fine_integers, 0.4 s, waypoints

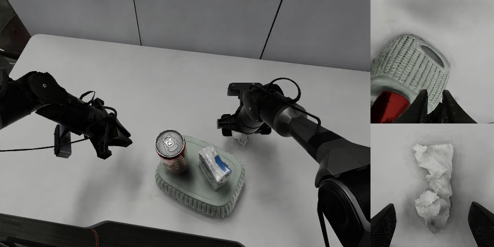R 402 -125 52, 24 4 -97, 22 -98 1, 69. L 278 144 146, 12 -52 -84, 88 44 -15, 13. Camera 34 -39 710, 48 9 -87, 18 -98 0
40189,-12470,5175,-30869,-3432,-3766,6940,27820,14391,14596,13668,23215,-5697,1273

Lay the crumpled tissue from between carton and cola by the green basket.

41208,-12408,1864,-30765,-3408,-3910,6968,27828,14388,14600,13654,23224,-5713,1176
